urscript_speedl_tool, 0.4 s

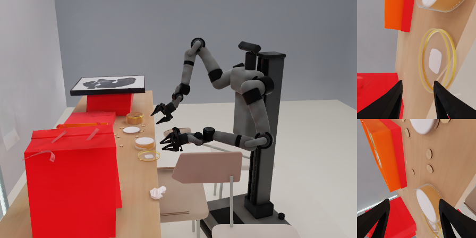R -138 702 1928, -79 47 -39, 50 87 5, 58. L -80 747 1644, -95 28 -13, 25 95 21, 37. Camera 804, 0 34 94, 100 0 0

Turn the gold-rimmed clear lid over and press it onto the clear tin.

speedl(in_tool([0.000, 0.000, 0.000, 0.00, 0.00, 0.00]), a=5) # right
rq_move(85) # right
speedl(in_tool([-0.012, 0.004, -0.018, 0.16, 0.13, 0.38]), a=5) # left
rq_move(149) # left
